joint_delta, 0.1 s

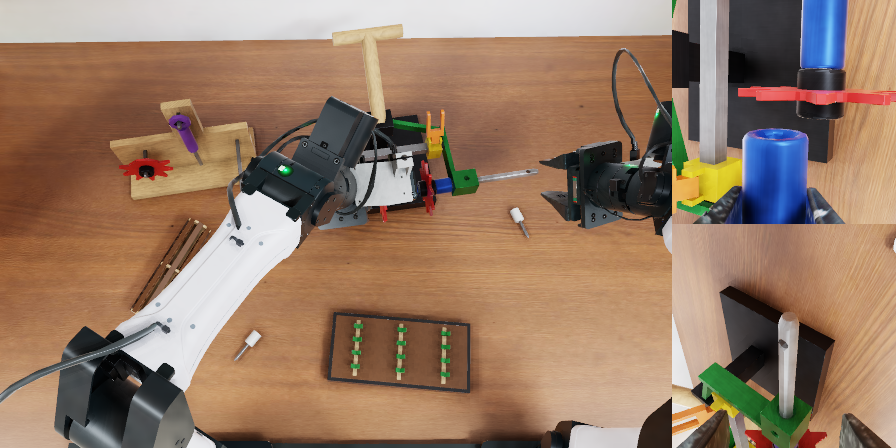R joints -14 89 69 -43 -32 69, 374 -246 176, 50 42 -76, -79 -13 -60, 41. L joints -31 96 81 -44 -1 54, 366 29 178, 45 -26 -85, -89 -14 -43, 22. Camera 25 41 881, 37 2 -93, 0 -100 -2

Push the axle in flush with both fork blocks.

R504526518508524523501 L494509495504487501489
